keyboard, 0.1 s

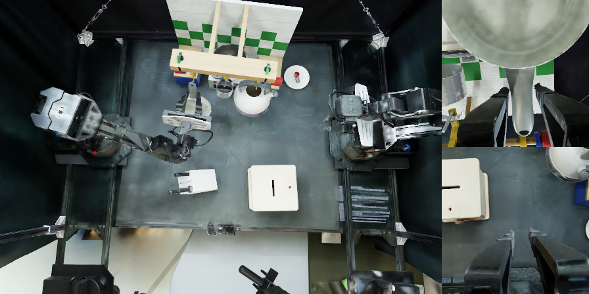R 283 719 190, -56 83 0, -1 0 100, 15. L -98 842 324, 12 28 95, -99 -2 14, 26. Camera 1029, -1 98 18, 100 1 0

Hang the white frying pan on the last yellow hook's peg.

L> w1 x26
